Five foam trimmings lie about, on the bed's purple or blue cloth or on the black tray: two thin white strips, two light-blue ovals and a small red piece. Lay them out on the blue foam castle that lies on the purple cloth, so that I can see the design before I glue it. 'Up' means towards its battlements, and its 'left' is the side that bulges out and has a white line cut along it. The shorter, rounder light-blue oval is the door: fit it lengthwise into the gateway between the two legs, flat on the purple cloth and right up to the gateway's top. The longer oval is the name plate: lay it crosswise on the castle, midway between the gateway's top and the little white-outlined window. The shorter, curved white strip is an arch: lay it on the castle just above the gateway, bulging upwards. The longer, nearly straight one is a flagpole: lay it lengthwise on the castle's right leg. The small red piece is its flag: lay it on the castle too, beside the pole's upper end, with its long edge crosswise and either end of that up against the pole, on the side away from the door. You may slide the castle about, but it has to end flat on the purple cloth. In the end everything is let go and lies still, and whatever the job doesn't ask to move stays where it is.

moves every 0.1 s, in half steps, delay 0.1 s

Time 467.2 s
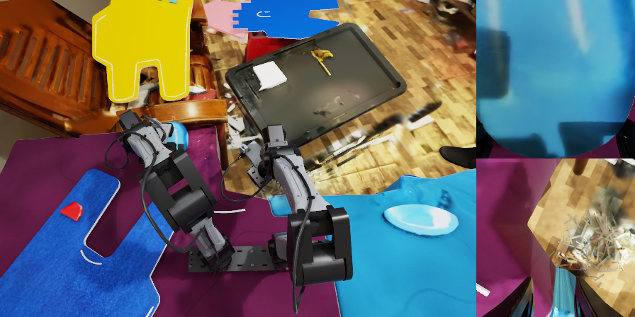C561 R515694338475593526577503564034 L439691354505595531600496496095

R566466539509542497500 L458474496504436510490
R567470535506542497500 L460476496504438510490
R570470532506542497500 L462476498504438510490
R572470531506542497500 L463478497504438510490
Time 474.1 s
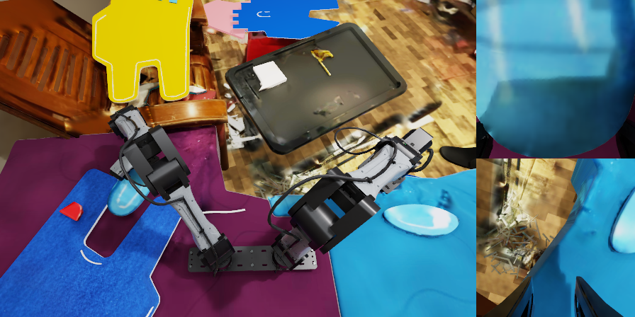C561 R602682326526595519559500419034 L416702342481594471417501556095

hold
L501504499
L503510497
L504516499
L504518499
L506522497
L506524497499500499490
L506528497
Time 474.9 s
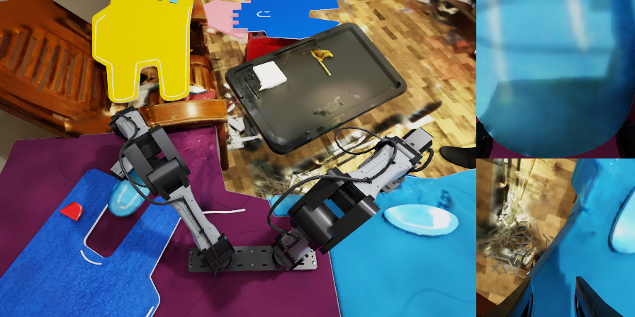C561 R602682326527595519559500419034 L416703342481593470417501556095

L506522500
L507524499
L507524499
L507526499
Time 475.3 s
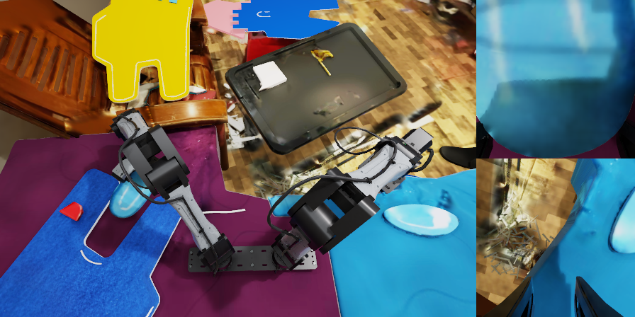C561 R602682326527595519559500419034 L416706341482593469417502556095

L506522500
L506522503500500500490
L507524502
L507522502
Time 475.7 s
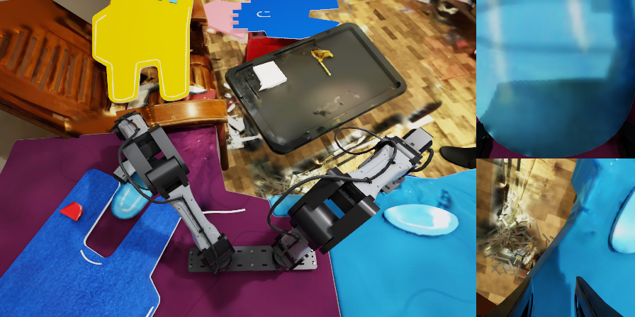C561 R602682326527595519559500419034 L416708341482593469417502555095

L506522500
L504524501
L503526503
L503526506
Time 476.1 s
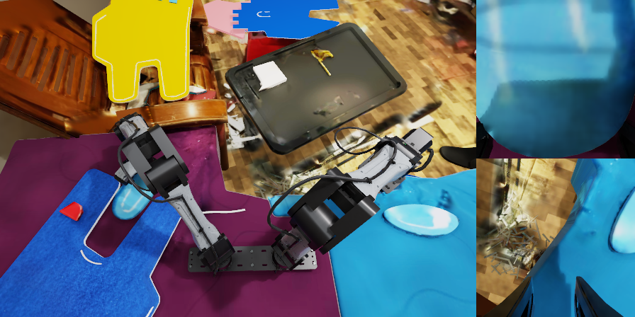C561 R602682326527595519559500419034 L416710341482593469417502555095

L503524506
L501522507
L501526507
L500500500
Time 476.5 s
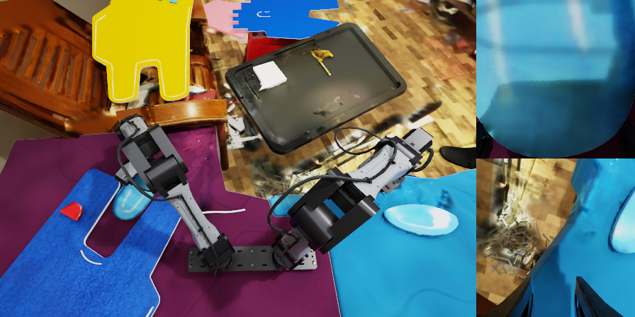C561 R602682326527595519559500419034 L416711341482593468417502555095

hold
hold
hold
L500500500500500500514
L500500500
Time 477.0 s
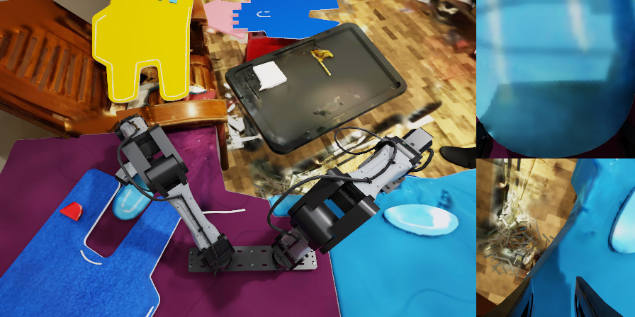C561 R602682326527595519559500419034 L416711341481593468417502555095

hold
hold
hold
hold
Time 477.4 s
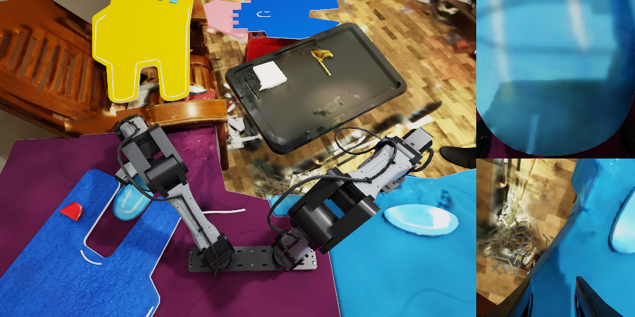C561 R602682326527595519559500419034 L416711341481593468417502555097

L507496510
L512492519
L516486529500504500500
L521486530500506500500
L521490524499506499500
L519494520499508499500
